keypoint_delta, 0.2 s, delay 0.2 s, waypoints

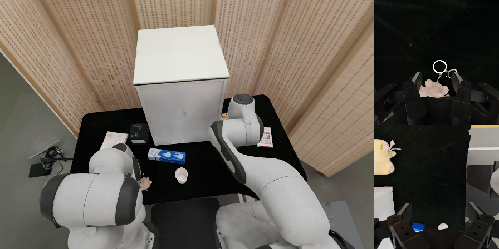R 189 830 441, 2 100 -3, 9 -4 -99, 85. L -318 1060 386, -3 100 1, 37 0 93, 50. Camera 1125, -2 82 57, 100 2 0

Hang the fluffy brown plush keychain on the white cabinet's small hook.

L497532508507500498506500498
